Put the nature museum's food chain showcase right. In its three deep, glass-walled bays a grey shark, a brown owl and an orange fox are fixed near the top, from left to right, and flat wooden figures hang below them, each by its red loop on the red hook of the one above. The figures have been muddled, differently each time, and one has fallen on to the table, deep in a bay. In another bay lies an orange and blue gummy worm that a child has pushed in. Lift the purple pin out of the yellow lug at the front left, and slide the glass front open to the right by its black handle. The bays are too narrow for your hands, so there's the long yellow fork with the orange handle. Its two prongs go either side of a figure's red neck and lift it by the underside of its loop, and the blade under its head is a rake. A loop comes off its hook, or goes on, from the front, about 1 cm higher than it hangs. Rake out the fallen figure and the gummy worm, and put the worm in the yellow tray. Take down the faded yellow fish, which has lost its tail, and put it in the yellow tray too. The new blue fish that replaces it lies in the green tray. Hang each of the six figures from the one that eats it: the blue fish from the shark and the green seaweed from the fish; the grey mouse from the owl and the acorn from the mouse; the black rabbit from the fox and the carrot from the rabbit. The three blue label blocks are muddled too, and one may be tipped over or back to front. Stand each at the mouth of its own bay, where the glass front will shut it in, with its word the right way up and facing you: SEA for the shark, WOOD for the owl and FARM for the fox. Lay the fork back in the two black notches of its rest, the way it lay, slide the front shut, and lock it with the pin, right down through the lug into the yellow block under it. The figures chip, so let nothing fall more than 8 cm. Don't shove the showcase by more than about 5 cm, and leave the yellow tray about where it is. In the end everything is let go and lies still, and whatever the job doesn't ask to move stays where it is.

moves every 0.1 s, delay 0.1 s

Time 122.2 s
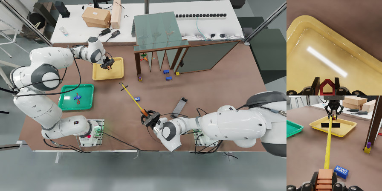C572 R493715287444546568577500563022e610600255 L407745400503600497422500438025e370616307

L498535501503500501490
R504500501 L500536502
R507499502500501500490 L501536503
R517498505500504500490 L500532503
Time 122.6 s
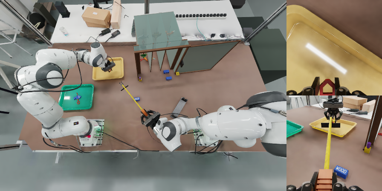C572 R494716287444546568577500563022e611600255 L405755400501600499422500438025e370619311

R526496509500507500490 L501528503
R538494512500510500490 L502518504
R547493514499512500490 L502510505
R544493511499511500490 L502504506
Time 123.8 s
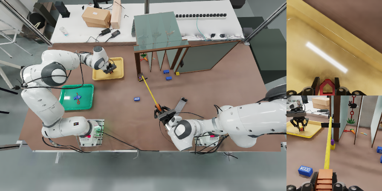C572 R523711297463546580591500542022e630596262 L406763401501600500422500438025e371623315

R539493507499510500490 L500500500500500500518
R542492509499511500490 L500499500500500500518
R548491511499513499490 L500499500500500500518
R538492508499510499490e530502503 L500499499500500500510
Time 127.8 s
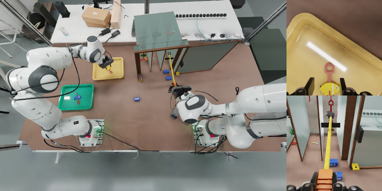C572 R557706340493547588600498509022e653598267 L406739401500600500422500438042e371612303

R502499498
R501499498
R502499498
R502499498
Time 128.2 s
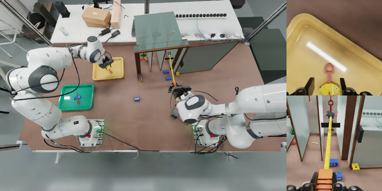C572 R557706341493547588600499509022e652598267 L406739400500600500422500438042e371612303

R502499498
R502499498
R502499498
R502499498
R502499498
R502499498
R502499498
R501498498
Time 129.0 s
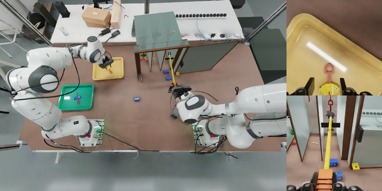C572 R558706340493547588600500508022e652598267 L406739400500600500422500438042e371612303

R501498499
hold
hold
hold
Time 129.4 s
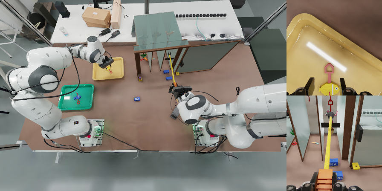C572 R558705340492547588600501509022e654598268 L406739400500600500422500438042e371612303

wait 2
R500500503
R500500505
R499500508
R499501511
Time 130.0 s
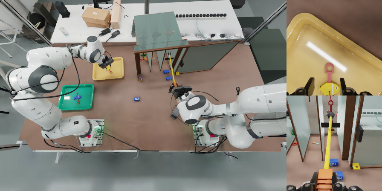C572 R558705340492547588600501509022e654598268 L406739401500600500422500438042e371612303

R499501510
R497501511
R496501512
R495501512
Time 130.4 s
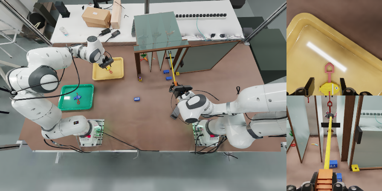C572 R559705342492546588600500509022e654598268 L406739401500600500422500438042e371612303

R494501513
R493501514
R493502514
R492502515
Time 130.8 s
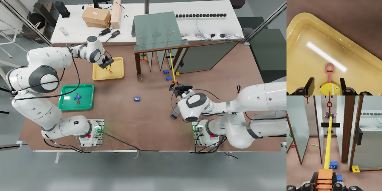C572 R559705344492546588600501509022e655599268 L406739401500600500422500438042e371613303

R492503515
R492503515
R492504515
R492505516
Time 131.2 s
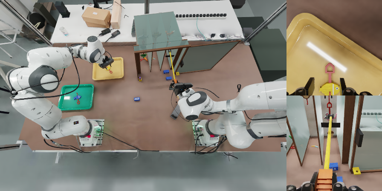C572 R559704346491547588600502509022e655599268 L406739401500600500422500438042e371613303

R492505516
R491506517
R491506518
R491506517500499497490
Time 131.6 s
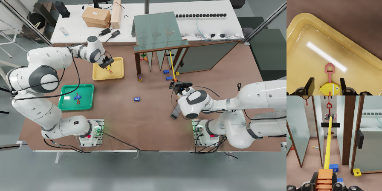C572 R559704348491547588600503509022e655599268 L406739401500600500422500438042e371613303

R492506518500499497490
R493506518500499497490
R494506517
R494506517
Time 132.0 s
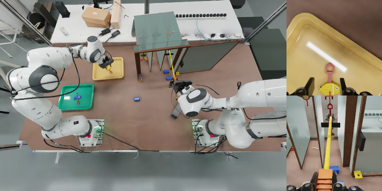C572 R558704351490546588599503510022e654598269 L406739401500600500422500438042e371613303

R494506517
R493506517500500497490
R493506517500500497490
R493506518500499497490
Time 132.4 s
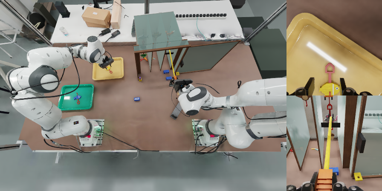C572 R559704353490546588599503510022e653598269 L406739401500600500422500438042e371613303

R494506517500499497490
R494506518499499497490
R495506518e473495498
R494506518499500497490e473495498
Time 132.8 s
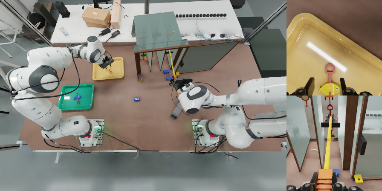C572 R559704355489547588599503511022e653598269 L406739401500600500422500438042e371613303

R494506518500500497490
R493506518501499497490
R492506516500499497490
R492506516500499497490
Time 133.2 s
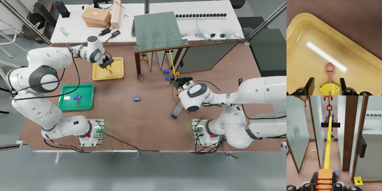C572 R560704358489547588599503511022e652598268 L406739401500600500422500438042e371613303

R493506517
R494506517
R494507518
R494507519
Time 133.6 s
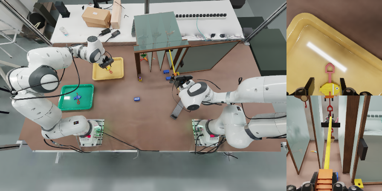C572 R560704360488547588599502512022e651598268 L406739401500600500422500438042e371613303

R494507518
R494507519
R494507519499499498490
R494507518
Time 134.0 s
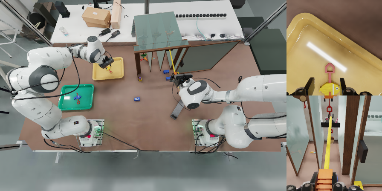C572 R560704363488547588599502513022e650598269 L406739401500600500422500438042e371613303

R494507516
R494506513
R493507511
R493507510
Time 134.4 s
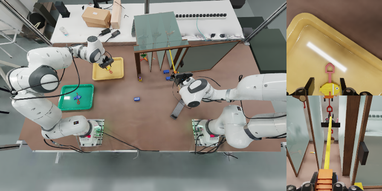C572 R560704365487547587599502513022e649598269 L406739401500600500422500438042e371613303

R493507510
R493506510
R494507509
R497508506
R499508503
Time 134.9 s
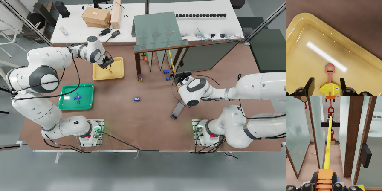C572 R558704367487547587599501514022e646597269 L406739401500600500422500438042e371613303

R501506500
R501503499
R501500498
R501498498
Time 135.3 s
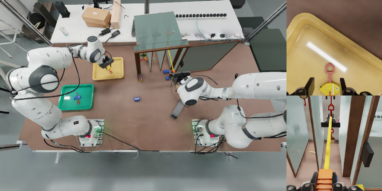C572 R558706368489548587599500513022e643597270 L406739401500600500422500438042e371613303

R500498498
R500498498
R500497499
R500497501
R499497503
R499497506
R499498508
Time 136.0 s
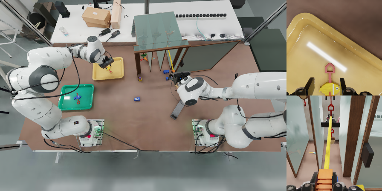C572 R558705368488547587599500513022e643597270 L406739401500600500422500438042e371613303

R500499510
R501501509
R501502510
R500503511
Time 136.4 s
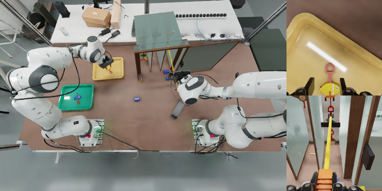C572 R558704369488548587599502513022e643597270 L406739401500600500422500438042e371613303

R499503510
R499504508
R499504506
R499504505
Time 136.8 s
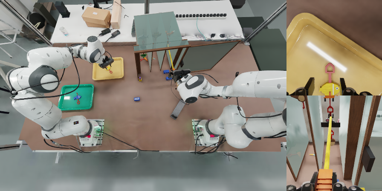C572 R558704371488548587599502513022e642597270 L406739401500600500422500438042e371613303

R499504505
R499503505
R500503504
R500502503
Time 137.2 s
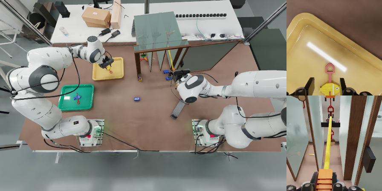C572 R558705372488548587599501513022e641597270 L406739401500600500422500438042e371613303

R500501501
R500500500
R500500500
hold
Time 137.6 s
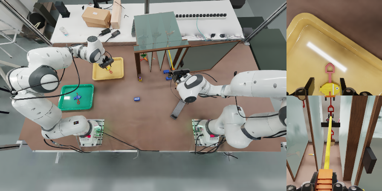C572 R558705372488548587599500513022e640597271 L406739401500600500422500438042e371613303

hold
R500498500
R500496500501500501490
R499492500501500502490
R499488500501501503490
R499485500501501504490
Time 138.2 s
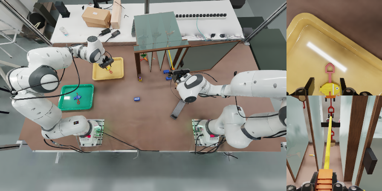C572 R557705372488547587599501513022e640597271 L406739401500600500422500438042e371613303

R500483499501501505490
R501485497500500504490
R502488496
R502489495
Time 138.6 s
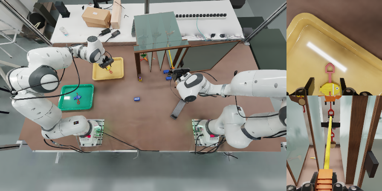C572 R556703374487546588599504512022e640597271 L406739401500600500422500438042e371613303

R503490495
R502490495
R502490495
R503491495
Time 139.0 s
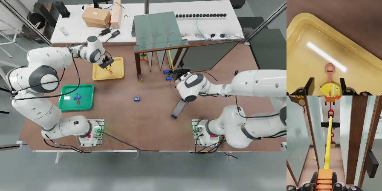C572 R556702374487546588599504512022e641597270 L406739401500600500422500438042e371613303

R503494495
R504498495
R504501495
R503502497
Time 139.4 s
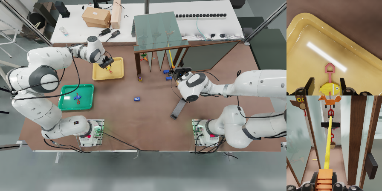C572 R557700373486546588599507513022e644597270 L406739401500600500422500438042e371613303

hold
hold
R500499502
R499499502
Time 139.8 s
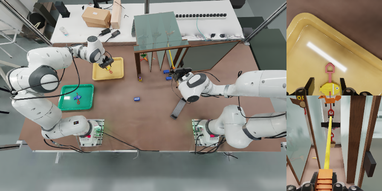C572 R557701372486547587599506513022e646597270 L406739401500600500422500438042e371613303

hold
hold
hold
hold
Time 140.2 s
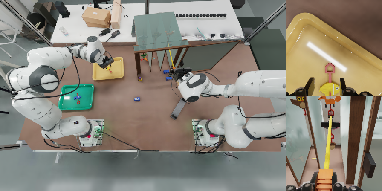C572 R557700372486546588599505513022e645597270 L406739401500600500422500438042e371613303

hold
hold
hold
hold
